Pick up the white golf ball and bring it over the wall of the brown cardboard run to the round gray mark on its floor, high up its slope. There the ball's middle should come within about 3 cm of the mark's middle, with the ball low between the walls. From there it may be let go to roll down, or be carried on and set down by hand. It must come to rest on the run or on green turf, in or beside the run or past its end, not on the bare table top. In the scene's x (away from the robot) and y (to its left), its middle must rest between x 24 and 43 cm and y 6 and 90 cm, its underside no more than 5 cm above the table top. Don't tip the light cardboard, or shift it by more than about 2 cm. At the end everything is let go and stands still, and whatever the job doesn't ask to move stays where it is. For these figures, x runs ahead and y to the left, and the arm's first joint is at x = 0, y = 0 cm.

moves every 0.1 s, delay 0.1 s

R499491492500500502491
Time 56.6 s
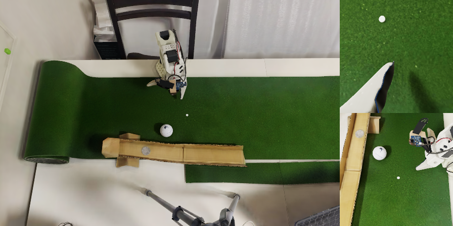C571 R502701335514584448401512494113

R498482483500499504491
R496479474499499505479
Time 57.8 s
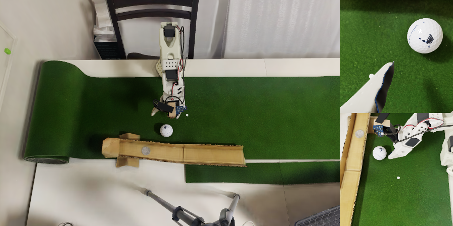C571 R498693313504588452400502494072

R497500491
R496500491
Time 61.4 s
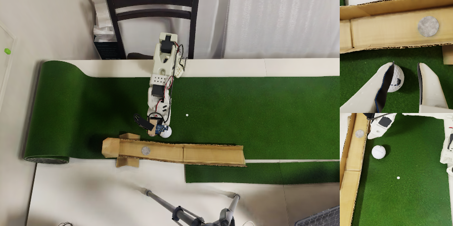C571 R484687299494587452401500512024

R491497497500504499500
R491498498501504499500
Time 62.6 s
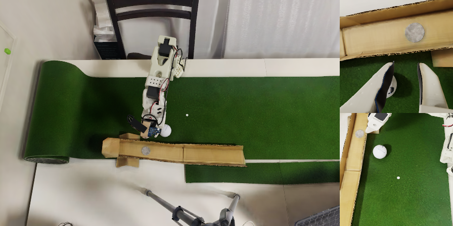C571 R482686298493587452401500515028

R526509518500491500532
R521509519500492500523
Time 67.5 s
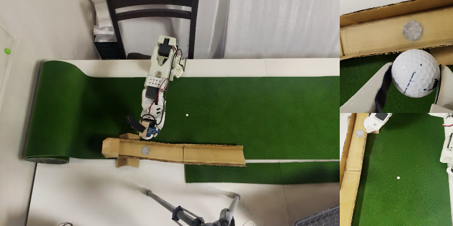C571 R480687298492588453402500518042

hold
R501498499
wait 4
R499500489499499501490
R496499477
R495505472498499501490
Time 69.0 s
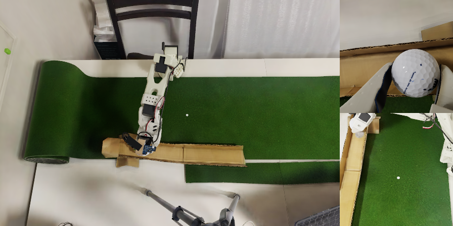C571 R478692286491586450402501518042

R501507500
R501507499
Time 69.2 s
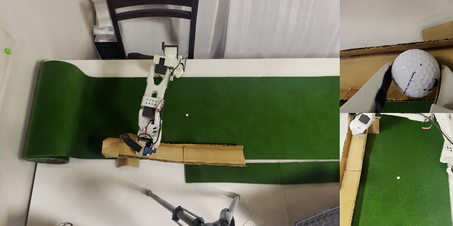C571 R478694286492586450402501518042

R501509500
R501508500
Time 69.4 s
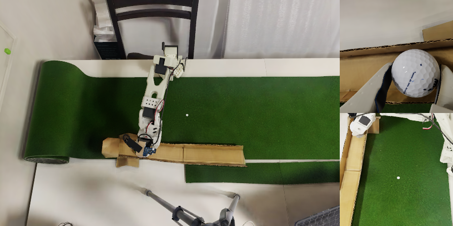C571 R478695285491586450402501518042

R501506500
R501502500
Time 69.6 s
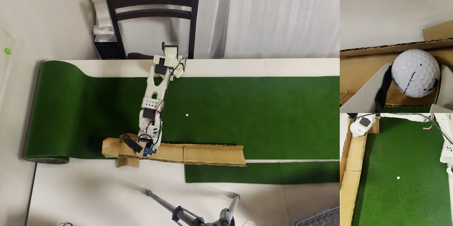C571 R478696285491586450402501518042

R501498499
hold
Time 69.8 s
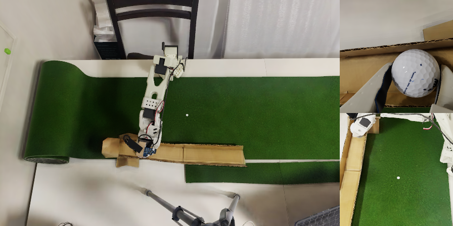C571 R478696285491586450402501518042

hold
hold
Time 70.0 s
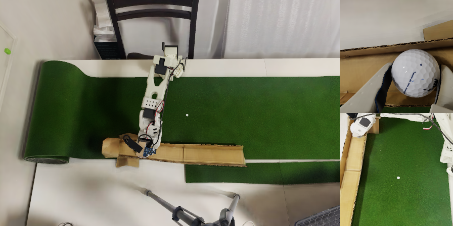C571 R478696285491586450402501518042

hold
hold
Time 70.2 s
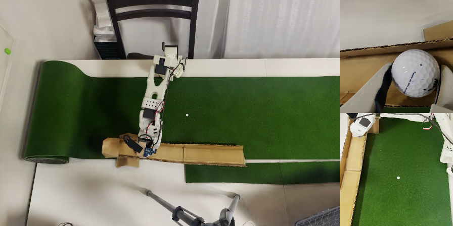C571 R478696285492586449402501518042

hold
hold
R500500500500500500516
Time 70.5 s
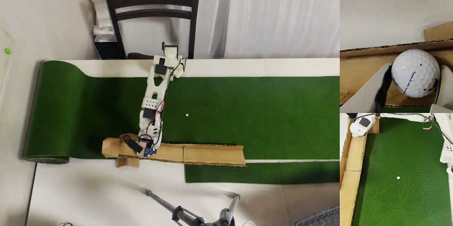C571 R478696285492586450402501517042

R500500500500500500516
R500491501499500500519
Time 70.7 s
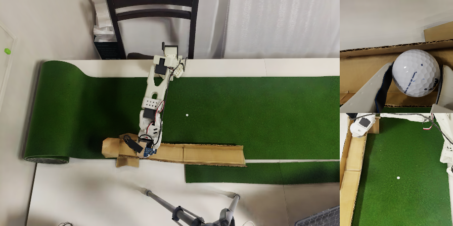C571 R478696285492586449402501517054

R500483504500500500509
R502471509
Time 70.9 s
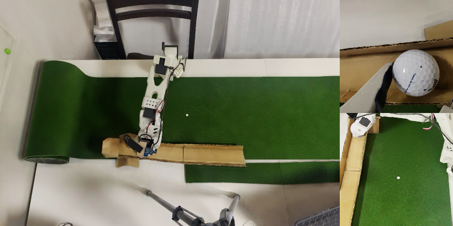C571 R478695286492586450401501517060

R503463513
R504464516498500501500
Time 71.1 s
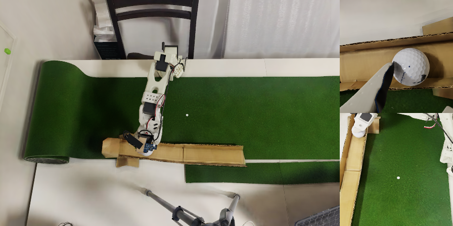C571 R479688288492586450401500517062

R504468517497500501500
R503486510500500500500
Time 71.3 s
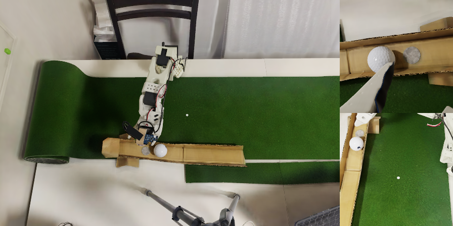C571 R480677292491584446401500517062

R501504504503500499500
R500507502503501499500
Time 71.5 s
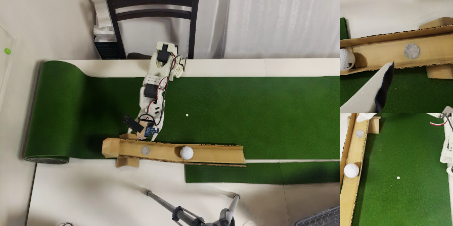C571 R480676293491584446401500517062

R500505501
R500504501
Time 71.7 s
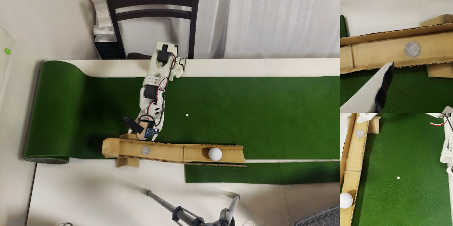C571 R480677293491584447401500517062

R500504501
R500503501
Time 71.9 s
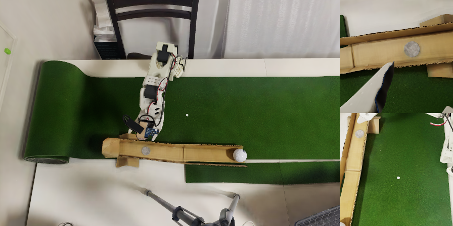C571 R480677293491585447401500517062

R499504501
R500503501
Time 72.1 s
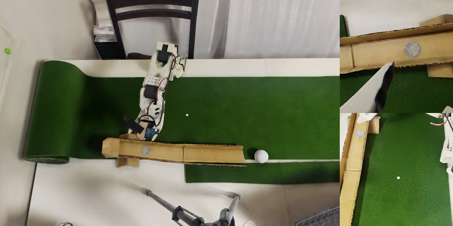C571 R480677293491585447401500517062

R500503501
R500503500
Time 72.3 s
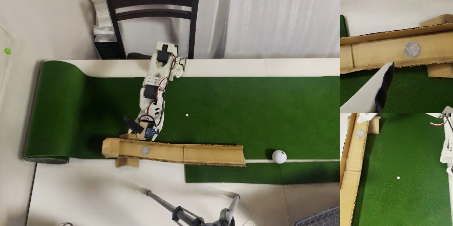C571 R480677293491585447401500517062

R500504501
R500503501
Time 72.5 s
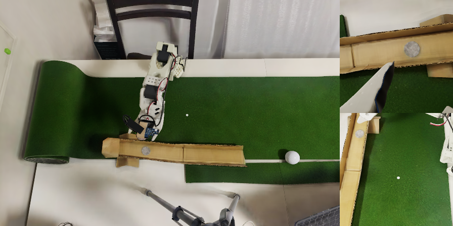C571 R480677293491585447401500517062

R500503501
R500503501
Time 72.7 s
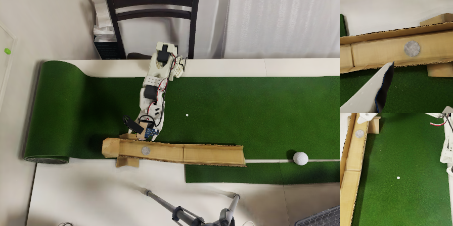C571 R480677293491585448401500517062

R499503501
R500502500
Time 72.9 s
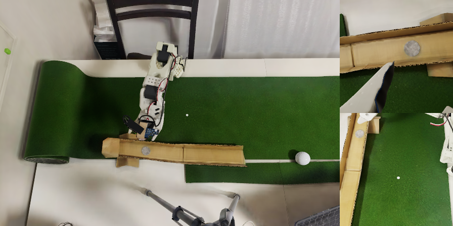C571 R480678293491585448401500517062

hold
R499503501
R499503501
R500502501
hold
R500503500
R500503500
hold
R499502501
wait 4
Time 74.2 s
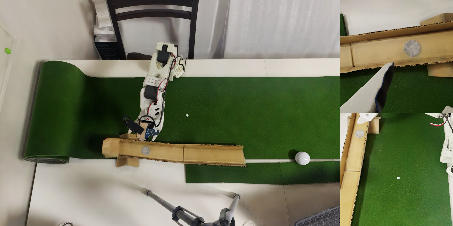C571 R480678293491585448401500517062

hold
hold
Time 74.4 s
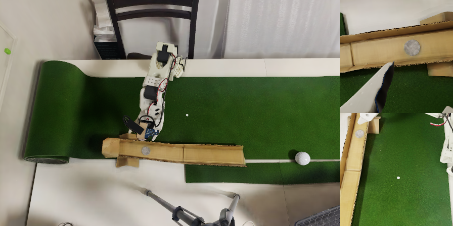C571 R480678293491585449401500517062

hold
hold
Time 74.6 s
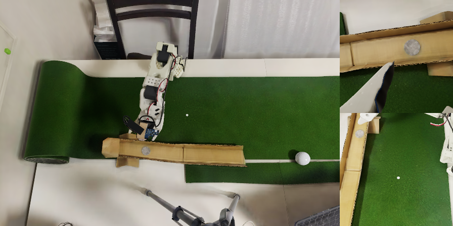C571 R480678293491586449401500517062

hold
hold
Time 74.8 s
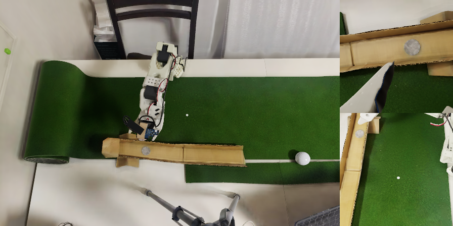C571 R480678293492586449401500517062

hold
hold
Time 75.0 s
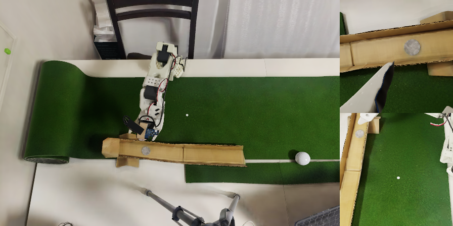C571 R480678293492586449401500517062

done
